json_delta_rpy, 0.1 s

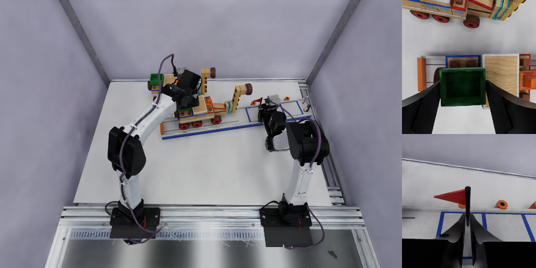R 501 -254 92, 99 14 -7, 15 -99 4, 5. L 444 109 193, 69 11 -71, 18 -98 2, 67. Camera -173 15 960, 51 2 -86, 1 -100 -2

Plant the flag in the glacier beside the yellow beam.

{"right": {"position": {"x": 0.2, "y": -0.2, "z": 0.5}, "rotation": {"roll": -0.2, "pitch": -0.1, "yaw": 0.1}, "grip": 0.00}}
